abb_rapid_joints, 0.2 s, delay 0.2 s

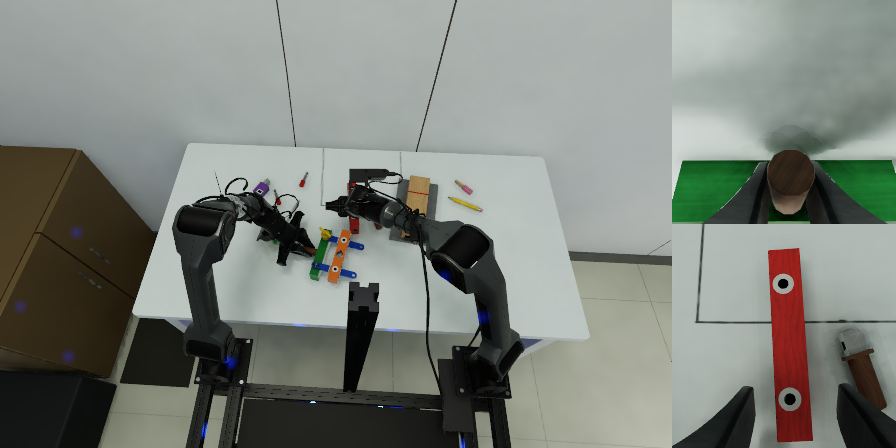R joints 47 119 -90 -30 45 62, 395 -2 101, 47 3 -88, 4 -100 -2, 47. L joints -7 117 -59 -51 52 -48, 296 128 25, -15 -62 -77, 97 -23 0, 20. Camera -179 21 1016, 49 3 -87, 4 -100 -1
T_ROB_R: MoveAbsJ [46.9,119.0,-90.0,-29.7,45.5,62.3], vmax, fine, tool0;
T_ROB_R: g_MoveTo 47.2;
T_ROB_L: MoveAbsJ [-7.4,116.6,-59.2,-51.5,52.4,-47.5], vmax, fine, tool0;
T_ROB_L: g_MoveTo 19.9;

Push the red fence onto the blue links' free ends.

T_ROB_R: MoveAbsJ [45.6,120.5,-91.2,-30.6,43.3,59.6], vmax, fine, tool0;
T_ROB_R: g_MoveTo 47.9;
T_ROB_L: MoveAbsJ [-7.6,116.5,-59.4,-51.4,52.7,-47.8], vmax, fine, tool0;
T_ROB_L: g_MoveTo 0.0;
